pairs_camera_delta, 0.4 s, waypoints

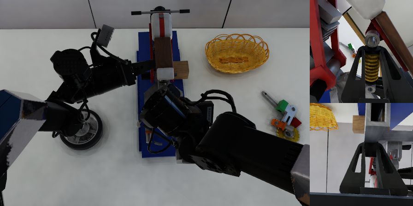R 57 -4 614, -4 -37 93, -100 4 -2, 16. L 9 -89 596, 95 -31 9, 15 16 -98, 21. Camera 684, 0 -45 -89

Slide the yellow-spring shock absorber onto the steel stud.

R: position x=+0 y=+0 z=+0 rotation rx=-0.1 ry=+0.0 rz=+0.0 grip=-16 | L: position x=+0 y=+0 z=+0 rotation rx=+2.7 ry=-0.1 rz=+0.0 grip=-21
